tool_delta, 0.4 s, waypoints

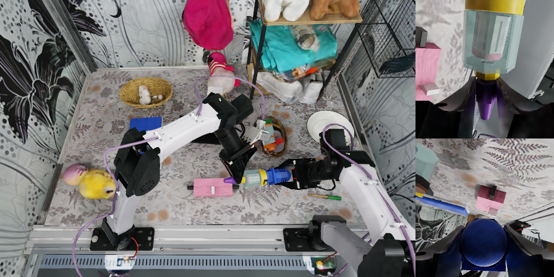R 203 749 291, -50 84 20, 7 27 -96, 42. L 69 709 275, 47 72 -51, 32 -67 -67, 21. Camera 852, -3 86 50, 100 3 0

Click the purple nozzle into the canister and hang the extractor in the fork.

R500500500500500500458 L500500500500499501513
